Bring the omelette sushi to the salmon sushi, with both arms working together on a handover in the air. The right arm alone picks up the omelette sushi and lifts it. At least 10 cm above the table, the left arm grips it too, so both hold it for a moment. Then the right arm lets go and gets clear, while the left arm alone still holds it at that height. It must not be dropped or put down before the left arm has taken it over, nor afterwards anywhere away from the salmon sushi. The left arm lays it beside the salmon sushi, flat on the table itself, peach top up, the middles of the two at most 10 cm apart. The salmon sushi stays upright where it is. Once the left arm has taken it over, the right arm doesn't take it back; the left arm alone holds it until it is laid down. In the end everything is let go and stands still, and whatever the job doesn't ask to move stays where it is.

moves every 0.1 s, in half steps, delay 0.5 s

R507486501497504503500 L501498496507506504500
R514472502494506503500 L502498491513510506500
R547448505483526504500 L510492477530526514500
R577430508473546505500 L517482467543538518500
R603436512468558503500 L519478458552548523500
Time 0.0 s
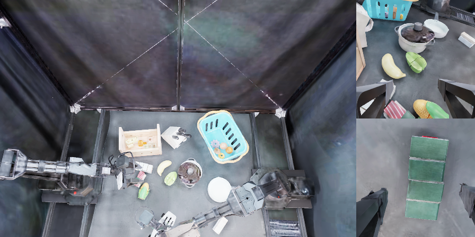C564 R485802256472595515555503583064 L467784312587549506481523595064

R615452516466562502500 L521478457554550524500
R621466518466566499500 L521478457551552527500
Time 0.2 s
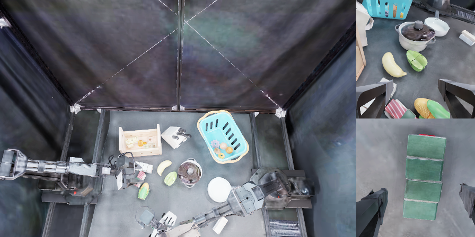C564 R487803256473595515557503582064 L466785313586551506481520596064

R621472518467566497500 L521478457549552529500
R624486518469566496500 L519478458547550529500
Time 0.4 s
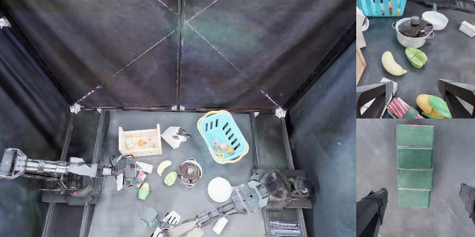C564 R491800257474596513565507576064 L466785311583555504488510599064

R624498518470566494500 L519476458547552529500
R623514517471566490500 L519476458545552530500
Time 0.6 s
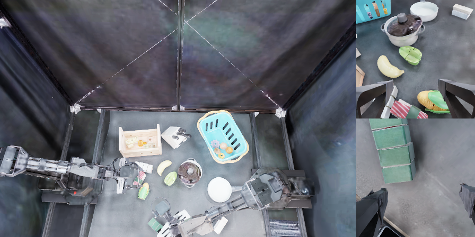C564 R501795258476597508578514561064 L467784307579562502504493600064

R622526514474566487500 L519476458544554529500
R622536514475566486500 L518476457542554531500
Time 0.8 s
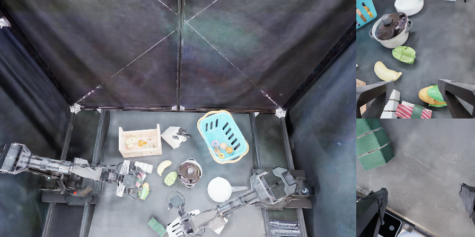C564 R511792259477597503589519541064 L469783304572569500522477595064

R624542513477564484500 L516476458542554531500
R621544510478562483500 L518476460540554531500
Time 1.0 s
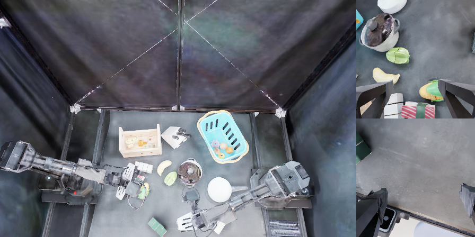C564 R522790261479598499596521518064 L470783301565576500540467586064

R618546510479560481500 L518474460537552531500
R592538506484546485500 L516476468525538523500
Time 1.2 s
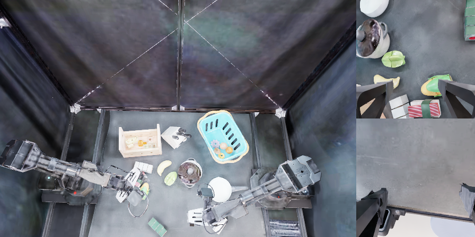C564 R533791263480598494598519495064 L471782297556583501557460572064

R570532504490532488500 L513478477516526515500
R540522501495514490500 L509482487507514507500
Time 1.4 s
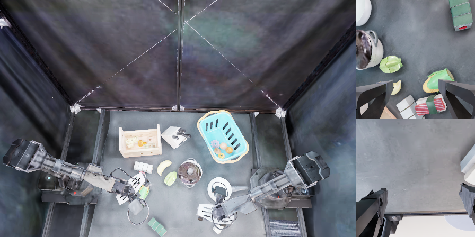C564 R543793264482598491595514472064 L472781294547588503573459555064

R523516499498504493500 L507482490503506500500
R511512497 L505484494
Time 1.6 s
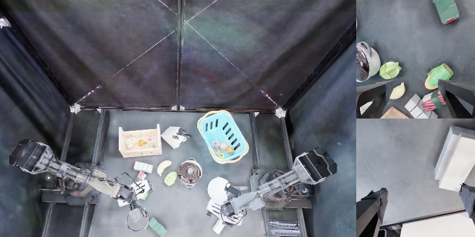C564 R553796265484598487587508452064 L473780291538592507585462536064

R508512500 L505484494
R508512500 L507484495
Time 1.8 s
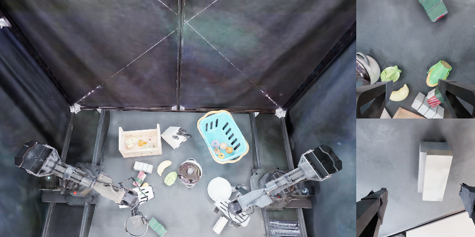C564 R560799266485598484580502440064 L474780289532594510592467522064

R508514500 L505484494
R506512500 L504486496
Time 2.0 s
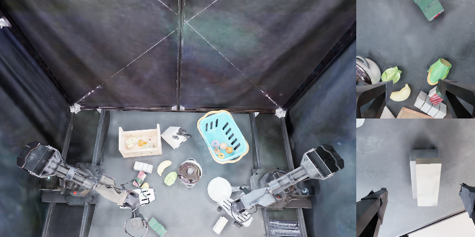C564 R562799266485597483577500436064 L474779288529595512593469518064

R506508500 L501490499
R504504498 L503492500
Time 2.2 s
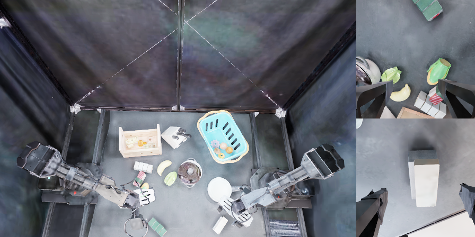C564 R563799266485597482577500436064 L474779288529595512594469518064

L500496500
hold
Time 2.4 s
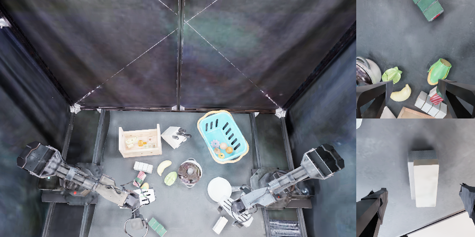C564 R563800266486597482577500436064 L474779288529595512593469518064

hold
hold
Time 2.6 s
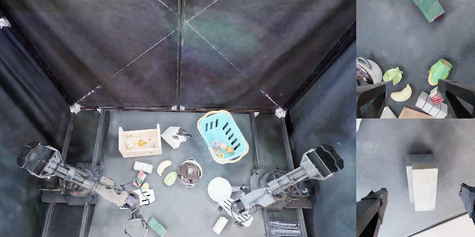C564 R563801266487598483577499436064 L474778287530595512593468517064

hold
R491516495
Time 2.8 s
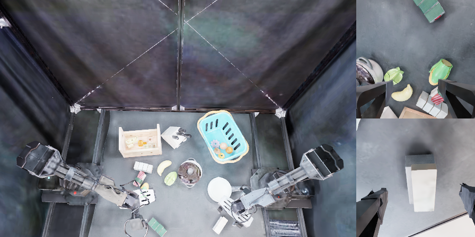C564 R564801266487598483577499436064 L475778287531595511593468517064

R484534488500498500500
R479552484501496501500
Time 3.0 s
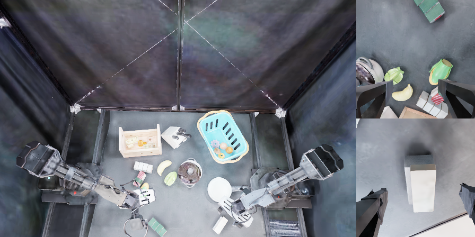C564 R564801266487598483577499436064 L475777287531594511593468517064

R481560482
R485550487
R491538492
R497520497
